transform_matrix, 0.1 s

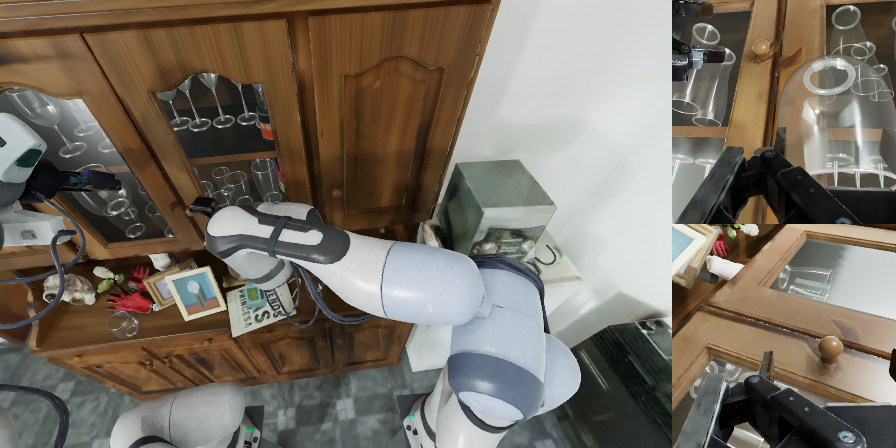R 399 281 529, 43 84 -34, -3 39 92, 88. L 353 420 691, 69 -7 -72, 5 100 -5, 73. Camera -121 -36 1069, 66 -2 -75, -6 -100 -3
right matrix: -0.903 -0.027 0.428 0.399 0.385 0.388 0.837 0.281 -0.189 0.921 -0.340 0.529; gripper: 0.088
left matrix: -0.721 0.047 0.691 0.353 0.002 0.998 -0.065 0.420 -0.693 -0.046 -0.720 0.691; gripper: 0.073

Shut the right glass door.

right matrix: -0.899 -0.031 0.438 0.402 0.396 0.373 0.839 0.294 -0.189 0.927 -0.323 0.534
left matrix: -0.705 -0.001 0.709 0.341 -0.003 1.000 0.000 0.444 -0.709 -0.002 -0.705 0.724; gripper: 0.032
